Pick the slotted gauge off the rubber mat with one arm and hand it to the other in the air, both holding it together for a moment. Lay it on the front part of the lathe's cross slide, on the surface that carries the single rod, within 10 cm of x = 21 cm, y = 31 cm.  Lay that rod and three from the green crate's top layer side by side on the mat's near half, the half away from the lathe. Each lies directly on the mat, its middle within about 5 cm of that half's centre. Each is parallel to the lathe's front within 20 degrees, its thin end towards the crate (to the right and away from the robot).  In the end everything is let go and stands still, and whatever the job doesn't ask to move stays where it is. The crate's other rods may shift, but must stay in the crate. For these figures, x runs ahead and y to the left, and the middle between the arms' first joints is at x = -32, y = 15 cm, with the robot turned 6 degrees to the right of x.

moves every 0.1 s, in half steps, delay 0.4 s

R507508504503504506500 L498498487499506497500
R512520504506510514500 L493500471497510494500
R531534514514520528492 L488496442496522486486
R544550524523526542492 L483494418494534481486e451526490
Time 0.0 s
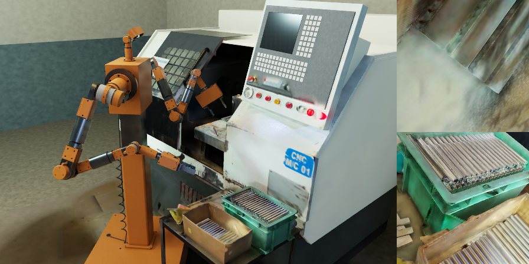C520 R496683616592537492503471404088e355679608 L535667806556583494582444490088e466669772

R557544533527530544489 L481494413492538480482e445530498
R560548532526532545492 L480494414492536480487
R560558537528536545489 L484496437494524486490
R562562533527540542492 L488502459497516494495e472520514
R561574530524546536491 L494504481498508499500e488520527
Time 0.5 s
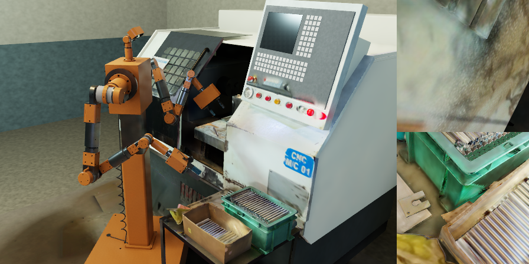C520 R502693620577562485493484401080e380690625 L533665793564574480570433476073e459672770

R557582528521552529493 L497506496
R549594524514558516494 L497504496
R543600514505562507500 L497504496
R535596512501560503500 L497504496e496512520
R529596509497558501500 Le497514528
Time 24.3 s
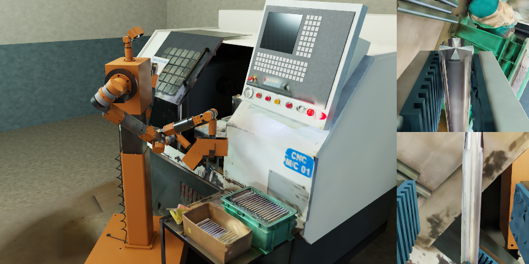C520 R517704661500600491401501515041e448664678 L519713677570554453556418489012e417685771

R497528496499500502495
R501516498500500500469
R501506498500500500470
R500502500500500500481e500508487
R500500500500500500488e500508487
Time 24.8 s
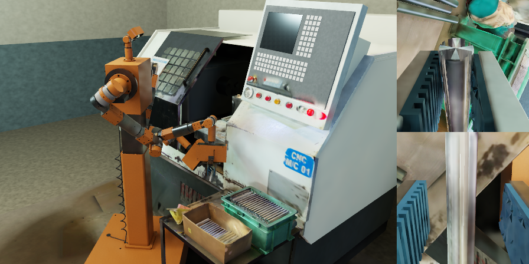C520 R516713663499600492401501515031e445668676 L519713677570554453556418489012e417685771

R500500496498500499488
R500500500498500499488
hold
hold
hold
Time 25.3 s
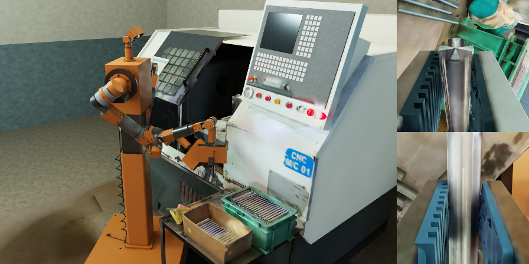C520 R516715663499600492401501515013e445669674 L519713677570555453556418489012e417685771

L500500500500500500524
L500500500500500500524
L500500500500500500517
L500500500500500500505
hold
hold
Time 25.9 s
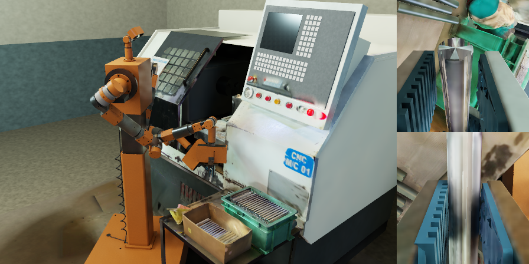C520 R516715663500600492401501515013e445669674 L519713677570555453557418489024e417685771

hold
R498502483 L486490509
R496504469 L475480516
R508526452500478500490 L465470552
R520548441500456500490 L464460585
R529560445499448502490 L477458599
R535564455499442502490 L486466606
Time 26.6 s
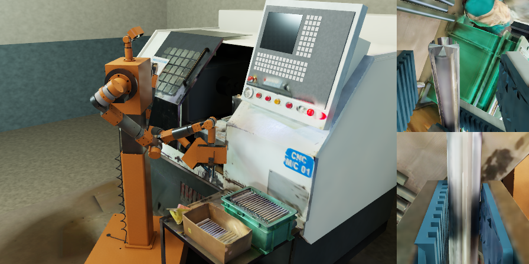C520 R516715661500600491401501515013e445670672 L518710677570554453556418489035e416686773

R534564457500438500490 L491478577
R534564457500438500490 L494486549e471502516
R528568461499448502490 L498494524e472496494
R526572469499456502490 L499500506
R514564482499476502490
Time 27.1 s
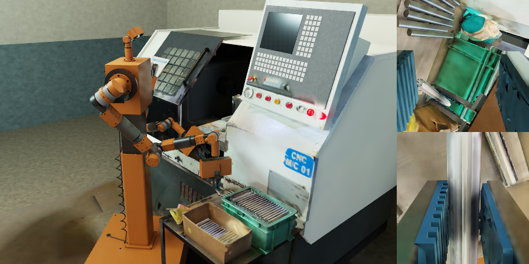C520 R523729649504600492405501469013e446676659 L511701700570554453556418489035e408690786

R499554493
R498536499 Le485494485
R498522499 Le482492483
R500508500500500500514
R500500500500498500510
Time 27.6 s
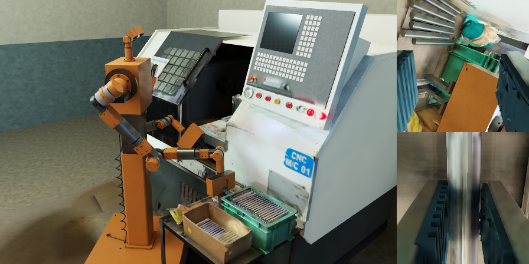C520 R530747641506600494423501436013e448678647 L511700705570554453556418489035e404690788

R500498500500500500505
hold
hold
hold
hold
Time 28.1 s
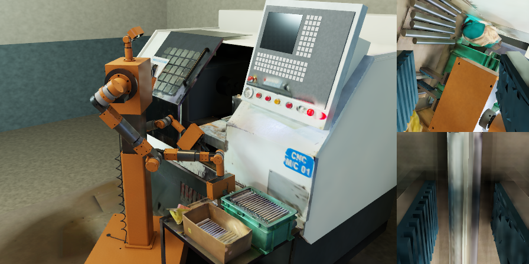C520 R530750642506600494423501436024e447678647 L510700705570554453556418489035e402690786

hold
R500482500
R500462500
R505426498498480495500
R509394496496462491500
R514388491492448489500
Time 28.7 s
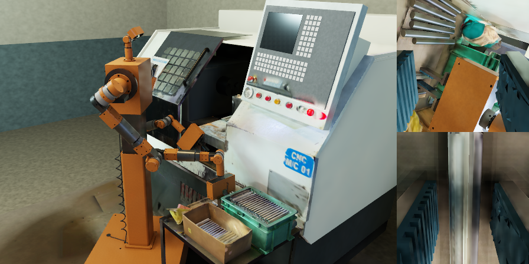C520 R530750641506600494423501436023e447678647 L511700705570554453556418489035e402689786

R518388487491436486500
R525408475493434487500
R531424462493434487500
R538446446494434490500
R543466432495434493500
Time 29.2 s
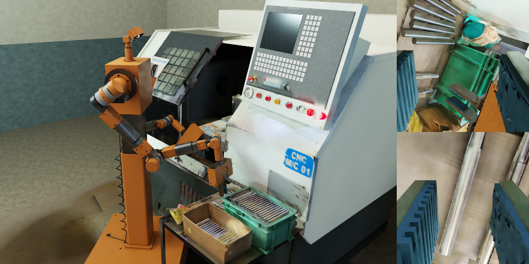C520 R531726641515599494448502415023e448678644 L511700705570554453556418489035e402689786

R549482417494434494500
R551494409495434497500
R550500411496438498500
R550500411496440498500
R535500435496456498500
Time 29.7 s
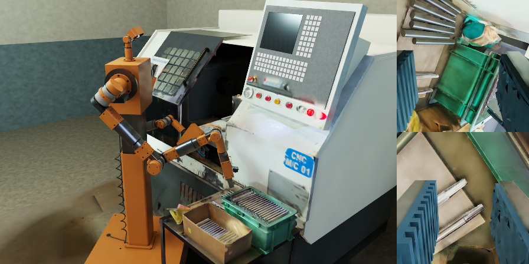C520 R541711628526597503512499401023e453675626 L511700705570554453556418489035e402689786

R524498456498474499500
R512498482498488499500
R503500495
hold
hold
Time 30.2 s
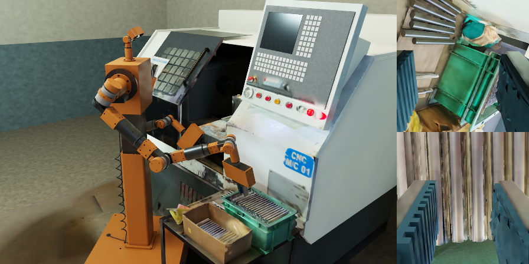C520 R553710608524596512560495420023e461665607 L511700705570554453556418489035e402689786

hold
R510506507
R518514512
R525528518
R532536521
R519530515
R504522505
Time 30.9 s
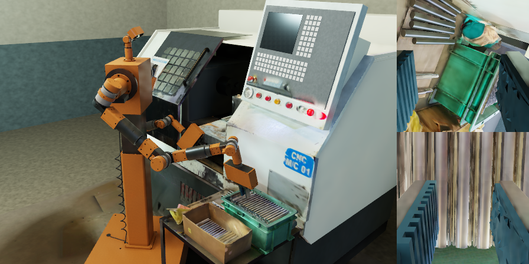C520 R555712608524596512562495422023e463663606 L511700705570554453556418489035e402689786

R490512493
R484502487
R480502482
R478502481
R476502481
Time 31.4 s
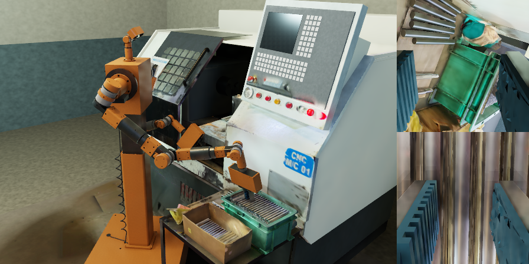C520 R560718611524596513562495422023e465662609 L511700705570554453556418489035e402689786

R476502481
R482490486
R489480494
R471478491504500502504
R449478484506500506500
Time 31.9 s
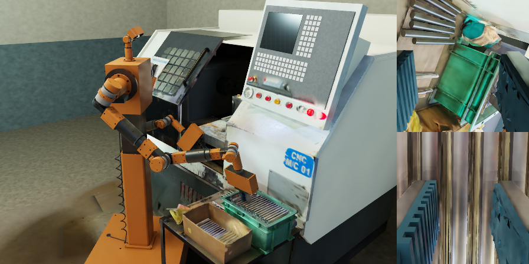C520 R555718607525596513562494422023e461665606 L511700705570554453556418489035e402689786

R455490483504500505505
R472498489504500502500
R485500494
R497502496
hold
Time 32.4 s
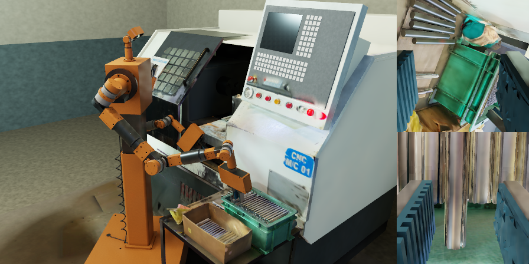C520 R546714604521597515563498422028e457667603 L511700705570554453556418489035e402689786

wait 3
R498514499
R497528496
R496532495
R495532497
R498520499500500500471
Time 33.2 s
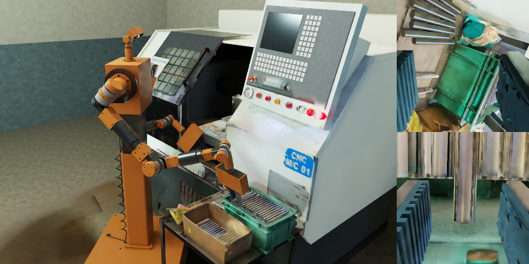C520 R544715603521596516563500422029e455668602 L511700705570554453556418489035e402689786

R500510500500500500471
R500502500500500500481
R500500500500500500488
R500500500500500500489
R500500500500500500489
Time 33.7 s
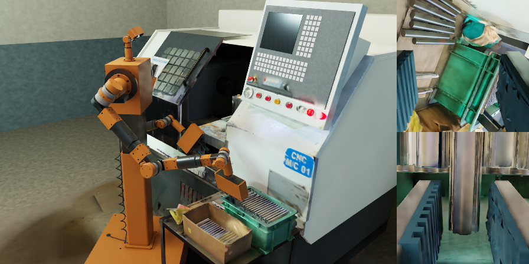C520 R543721602521596516562500422016e453670602 L511700705570554453556418489035e402689786

R500482500
R500462500
R489440521500506500490
R476424544500514500490
R459456580500522500490
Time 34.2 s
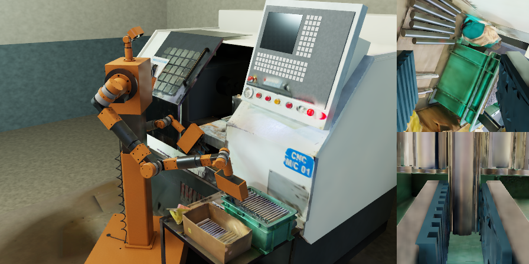C520 R543721602521596516562500422013e453670602 L511700705570554453556418489035e402689786

R446492605501528498490
R438506616500528500490
R438508616500530500490
R439512617500536500490
R438520616502542501490
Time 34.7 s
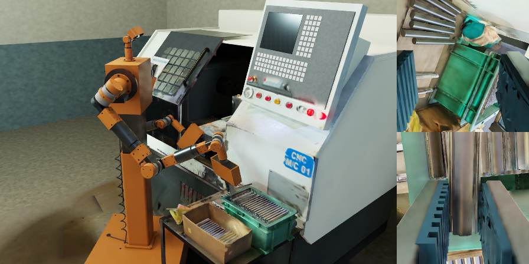C520 R536708614523596514551500414013e451673609 L511700705570554453556418489035e402689786

R446536601503552499490
R453554584502562501490
R463564562502564501490
R475568543502564501490
R479574527502566501490
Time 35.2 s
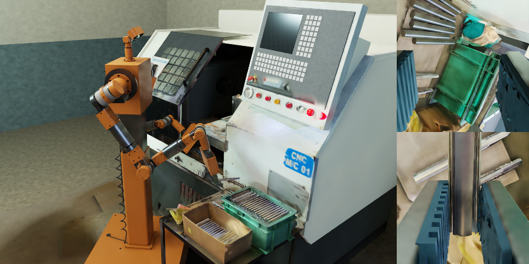C520 R520711643526596504516500401013e437684632 L511700705570554453556418489035e402689786

R485576519500566500490
R485574519502562501490
R489568517502560501490
R492548511502542501490
R494530511502524501490
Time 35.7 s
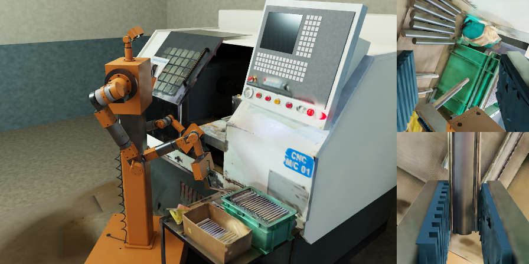C520 R513730654524596488454500411013e424687653 L511700705570554453556418489035e402689786

R498514504500512500490
R500502504
R499500502
hold
hold
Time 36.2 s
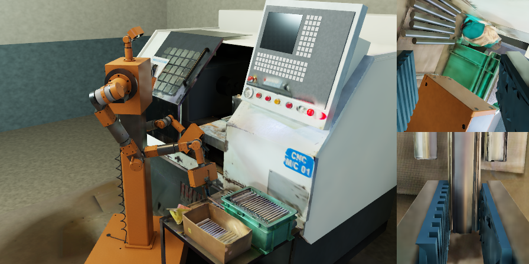C520 R510743657517597480422501437013e422685663 L511700705570554453556418489035e402689786

R504510497
R506520494
R503528495
R504532493500502500490
R500526496
R498516499
R498506499500500500514
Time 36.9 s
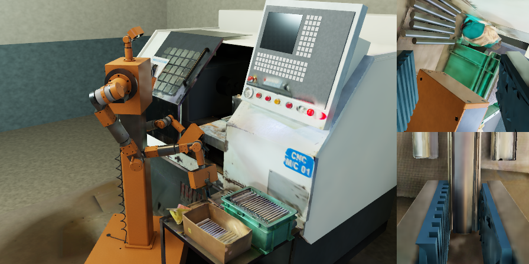C520 R511746657517597480422501437013e422685663 L511700705570554453556418489035e402689786

R498498499500500500510
R500498500500500500505
hold
hold
hold
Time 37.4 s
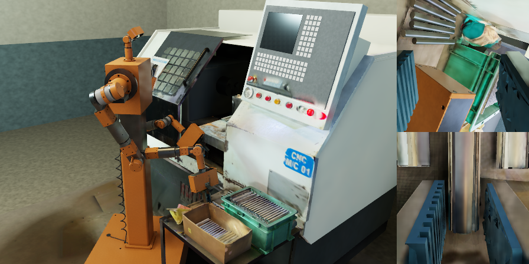C520 R512750656517596480422501438020e422685662 L511700705570554453556418489035e402689786

R500484500
R500468500
R510436490500488500500
R521410482502474501500
R537400465500456500500
R546400452500442500500
R553406444500440500500
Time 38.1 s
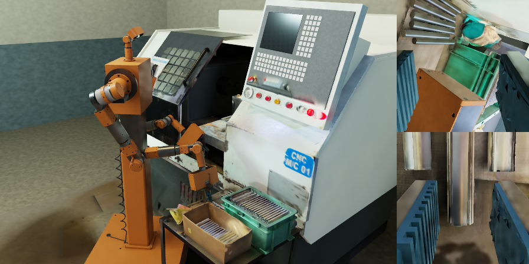C520 R511745655517597481423501436023e423685661 L511700705570554453556418489035e402689786

R558410438498440499500
R563432429499440497500
R568450420497440496500
R571470409496442498500
R575488402496442498500
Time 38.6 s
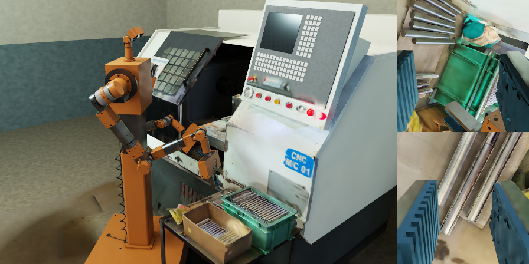C520 R522719646523597491463500407023e436683647 L511700705570554453556418489035e402689786

R576494400495442497500
R575500402496444498500
R571502406496448500500
R565502412496450500500
R547498437498466499500
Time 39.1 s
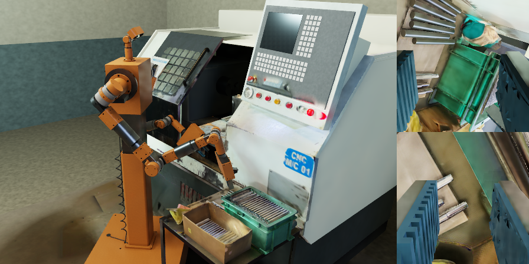C520 R541711624526597504522498402023e453675622 L511700705570554453556418489035e402689786

R528496461500480500500
R514496482498490499500
R505498496
hold
hold
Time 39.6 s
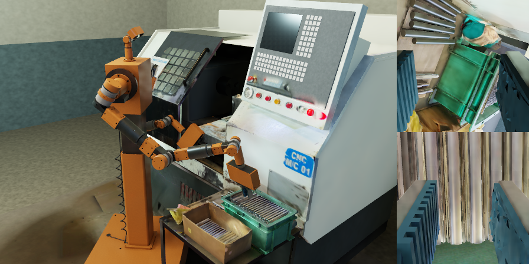C520 R558710603524596512560495420023e465661605 L511700705570554453556418489035e402689786

hold
R509508505
R518516509
R523528517
R530536521
R518530514
R504522505
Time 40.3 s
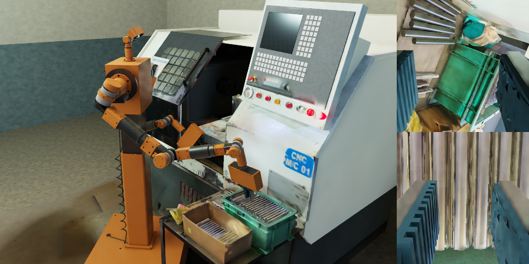C520 R560712602524596512562495422023e467659605 L511700705570554453556418489035e402689786

R489512494
R482504488
R480502482
R478502481
R478502481
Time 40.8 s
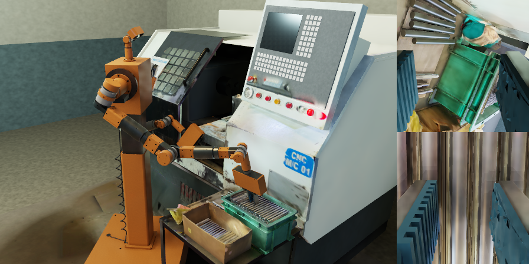C520 R564718605524596512562494422023e469657607 L511700705570554453556418489035e402689786

R478502481
R482490486
R488480493
R471478491504500502504
R449480484506500506500
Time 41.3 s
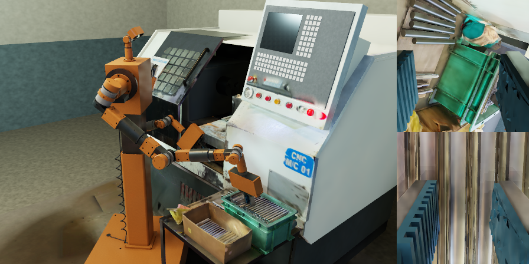C520 R559718601525596513562494422023e465661605 L511700705570554453556418489035e402689786

R455490483504502505505
R470500488505500503500
R487500495
hold
hold
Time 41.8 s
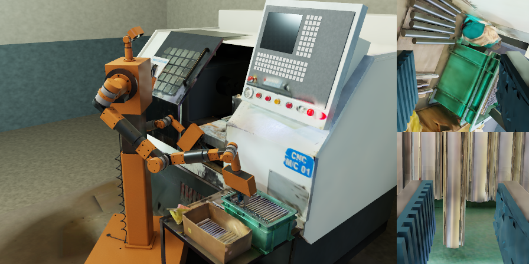C520 R550714598521597515563498422027e461663601 L511700705570554453556418489035e402689786

hold
R498514499
R497528501
R496534500
R496532500
R497520501500500500471
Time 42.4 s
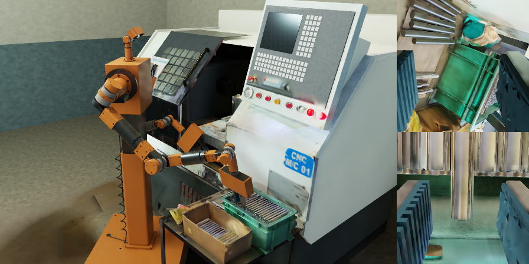C520 R548715596521596517563500422029e458664600 L511700705570554453556418489035e402689786

R499508502500500500471
R500502500500500500481
R500500500500500500488
R500500500500500500488
R499502502499500502488
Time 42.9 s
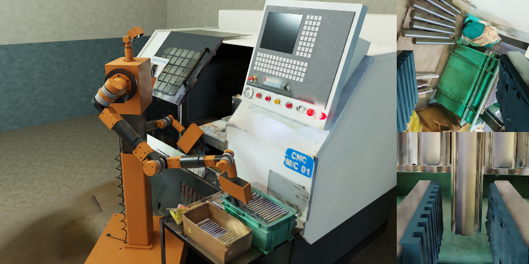C520 R547721596521596517562500422016e457666601 L511700705570554453556418489035e402689786

R499484502
R500466500
R493444517498504499490
R486422538499510497490
R472454573501518498490
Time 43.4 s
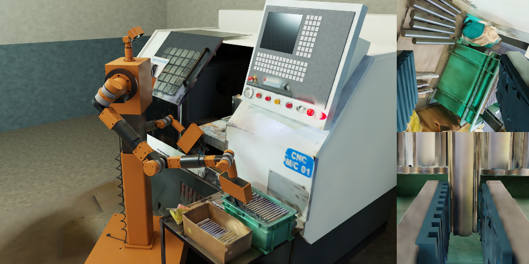C520 R547721597520597516562500422013e457666601 L511700705570554453556418489035e402689786

R459490603500524500490
R452504615500526500490
R449504616500526500490
R451504617500524500490
R452506615500526500490
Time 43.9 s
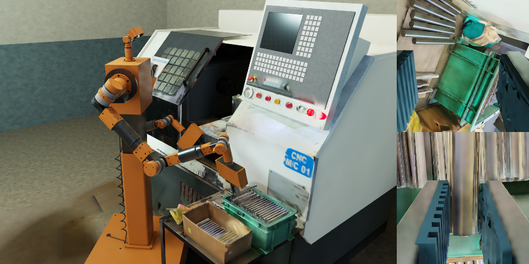C520 R542708608523596514553500416013e455669607 L511700705570554453556418489035e402689786

R452514615501536498490
R453524613501542498490
R460540596502552501490
R468554581502560501490
R479562557502564501490
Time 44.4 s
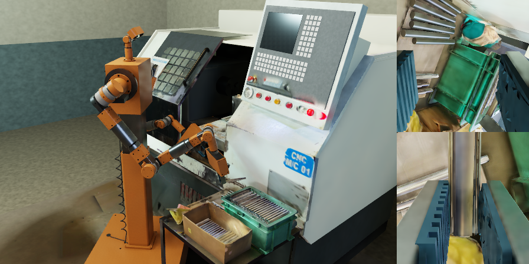C520 R529709638525596507529500404013e445680628 L511700705570554453556418489035e402689786

R484568539502562501490
R488572527502562501490
R490572519501562503490
R492566519500558500490
R495564518500556500490
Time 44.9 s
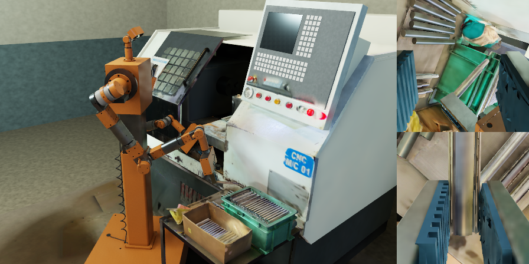C520 R520723658526596494474500403013e432684652 L511700705570554453556418489035e402689786

R492546514501540503490
R498526508500524500490
R501512503500512500490
hold
hold
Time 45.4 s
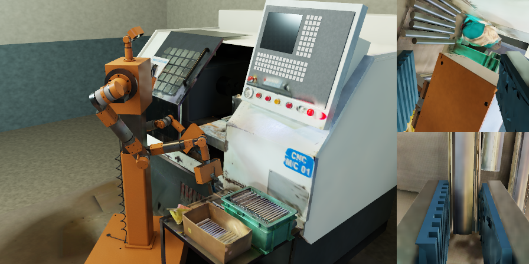C520 R518741662518597481427500432013e429682664 L511700705570554453556418489035e402689786

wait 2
R503510499
R504522497
R503528495
R503530495
R502524496
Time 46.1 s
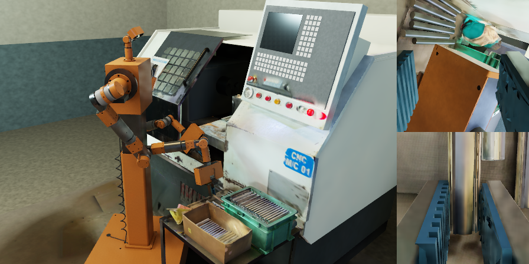C520 R518743663516597480422500437013e430681666 L511700705570554453556418489035e402689786

R499516497
R499506497500502500514
R500498500500502500510
R500498500500500500505
hold
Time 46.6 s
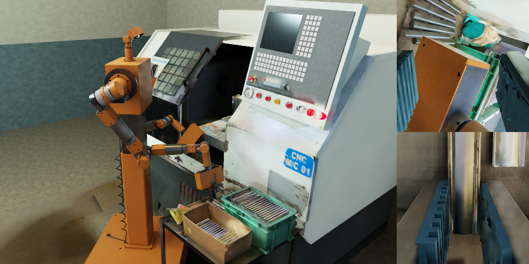C520 R519750662516597480422500437013e430681664 L511700705570554453556418489035e402689786

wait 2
R500486500
R500470500
R505438491499500497505
R506412480497500496505
R512402461496500495518
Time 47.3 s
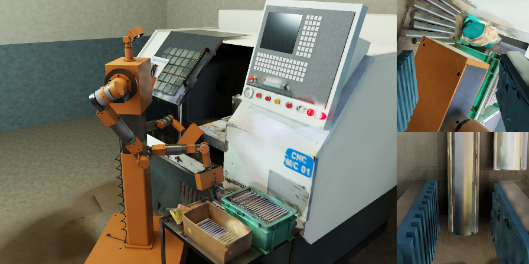C520 R519750662516597480422501438023e430681664 L511700705570554453556418489035e402689786

R514402448494498494516
R515404447493500492520
R513412450494500494513
R510438464496500495510
R510460478497500496505
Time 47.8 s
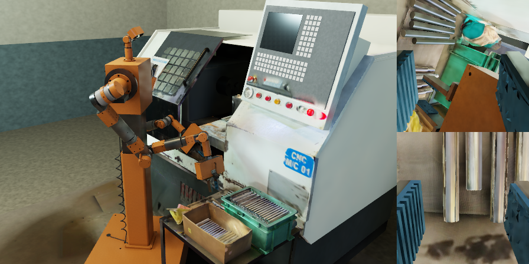C520 R520730656518596478422501438039e433680664 L511700705570554453556418489035e402689786

R503482490
R502496496
hold
hold
hold
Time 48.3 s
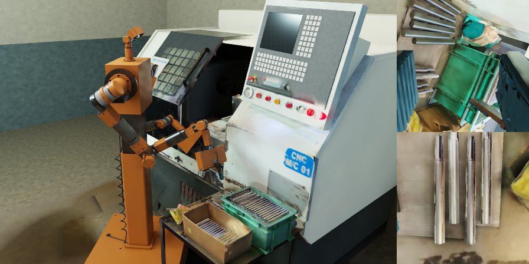C520 R523713646522594474422501437060e438679661 L511700705570554453556418489035e402689786

hold
hold
hold
hold
hold
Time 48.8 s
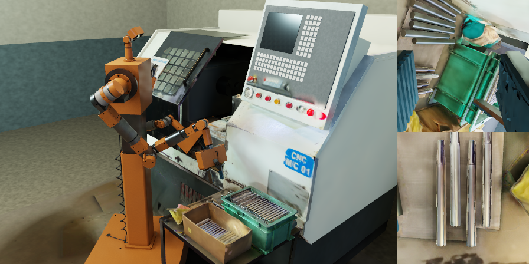C520 R523712646522594474422501437060e438679660 L511700705570554453556418489035e402689786

hold
hold
hold
hold
hold
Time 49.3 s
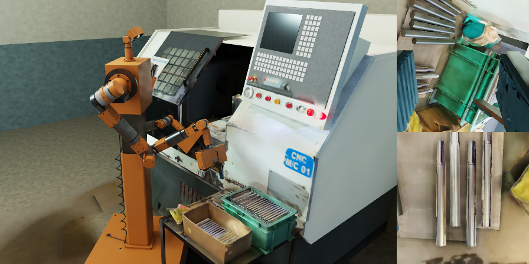C520 R523712646522594474422501437060e438679660 L511700705570554453556418489035e402689786

done
